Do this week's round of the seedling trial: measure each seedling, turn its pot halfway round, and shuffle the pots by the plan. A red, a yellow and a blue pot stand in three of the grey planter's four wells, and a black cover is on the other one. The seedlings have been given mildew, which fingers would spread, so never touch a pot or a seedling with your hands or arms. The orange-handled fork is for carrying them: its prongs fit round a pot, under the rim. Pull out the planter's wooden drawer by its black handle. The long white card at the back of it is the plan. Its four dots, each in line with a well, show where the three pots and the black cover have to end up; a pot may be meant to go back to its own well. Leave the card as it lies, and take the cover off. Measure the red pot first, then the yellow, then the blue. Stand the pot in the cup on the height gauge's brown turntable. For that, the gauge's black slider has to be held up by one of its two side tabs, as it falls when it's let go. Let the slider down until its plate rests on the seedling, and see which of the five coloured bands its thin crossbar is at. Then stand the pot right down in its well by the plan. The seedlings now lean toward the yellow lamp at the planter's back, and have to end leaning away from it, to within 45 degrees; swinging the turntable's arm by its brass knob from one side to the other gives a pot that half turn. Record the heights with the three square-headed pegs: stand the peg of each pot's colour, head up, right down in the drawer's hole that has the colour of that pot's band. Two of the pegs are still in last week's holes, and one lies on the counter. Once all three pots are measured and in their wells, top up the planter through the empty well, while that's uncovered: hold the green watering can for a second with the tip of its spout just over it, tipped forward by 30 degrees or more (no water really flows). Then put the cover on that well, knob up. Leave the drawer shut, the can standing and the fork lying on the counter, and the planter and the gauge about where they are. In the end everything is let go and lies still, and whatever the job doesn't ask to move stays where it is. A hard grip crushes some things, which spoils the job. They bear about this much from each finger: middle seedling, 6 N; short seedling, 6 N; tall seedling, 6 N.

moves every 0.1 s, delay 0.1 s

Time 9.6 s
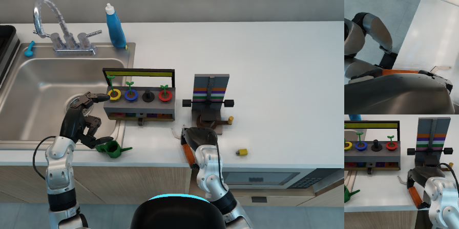C559 R505677320453586481463500593067e535665266 L453637331598483510486471595098e433658264

R498502498
R498502498
R498502498
R498502498
R499502498
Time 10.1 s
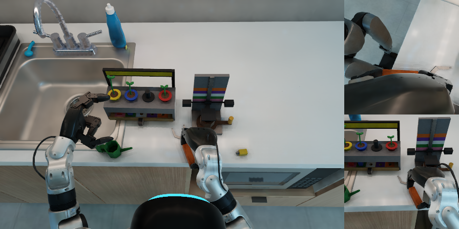C559 R505677320454587482463499593067e535665266 L453637331598483510486471595098e433658264

R499502498
R499502498
R500501498
R500501499
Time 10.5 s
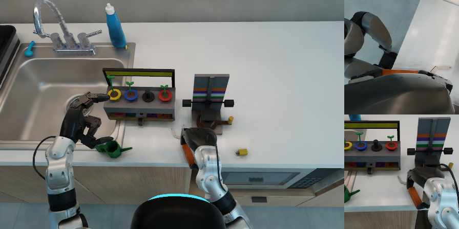C559 R505677320454587482463499593067e535665266 L453637331598483510486471595098e433658264

R500501499500500501523
R500501499500500500523
R500500500500500500517
R500500501500500500512
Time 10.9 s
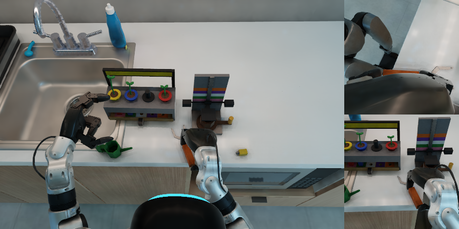C559 R505678319453587482463500593076e535666265 L453637331598483510486471595098e433658264

R500500501500500500509
R500500501500500500507
R500500501500500500506
R500500500500500500505
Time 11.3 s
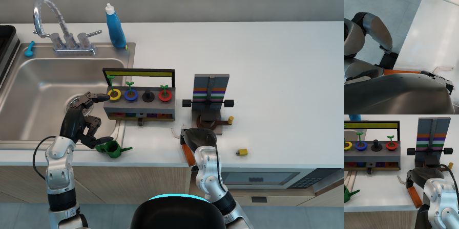C559 R504678319454587481462500593080e535665266 L453637331598483510486471595098e433658264

R500500500500500500505
R506489502500499500505
R511479505501498500505
R509476505503491500505
R503478504505484501505
